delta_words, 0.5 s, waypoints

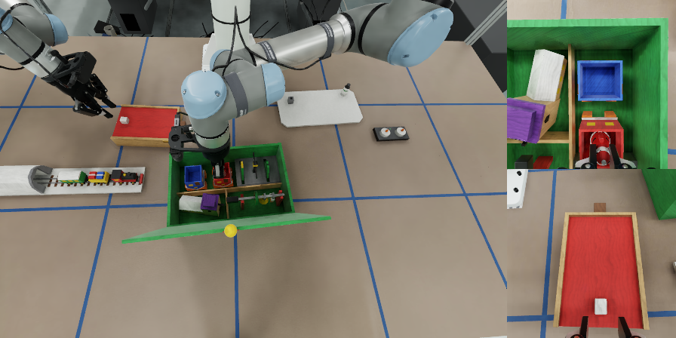R -436 598 473, 34 94 0, -1 0 -100, 37. L -71 602 279, 0 100 0, -11 0 99, 17. Camera 707, 4 91 42, 100 -5 0

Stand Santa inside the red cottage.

R right 0 open 1 L right 2 down 10 tipaway 0 close 17
